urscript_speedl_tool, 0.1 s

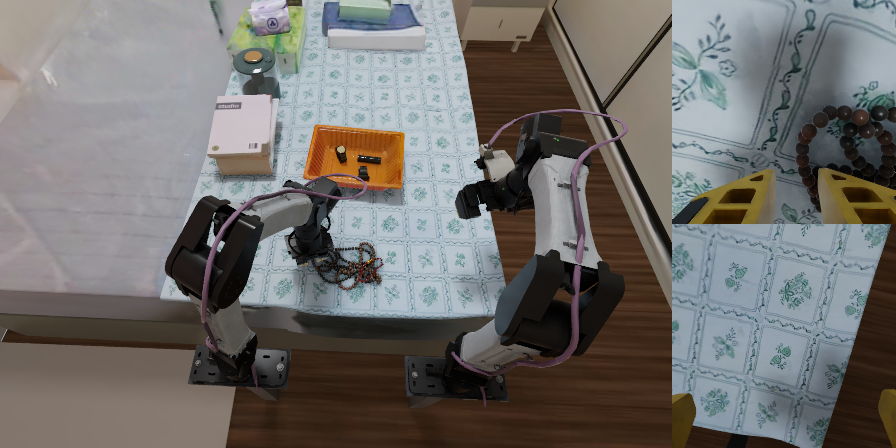R 319 645 437, -7 96 28, 98 1 20, 94. L -63 810 394, 0 100 -1, 95 0 30, 22. Camera 843, 0 85 52, 100 0 0

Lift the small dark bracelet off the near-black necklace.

speedl(in_tool([0.000, 0.000, 0.000, 0.00, 0.00, 0.00]), a=5) # right
rq_move(0) # right
speedl(in_tool([0.000, 0.002, 0.026, 0.00, 0.00, 0.00]), a=5) # left
rq_move(195) # left
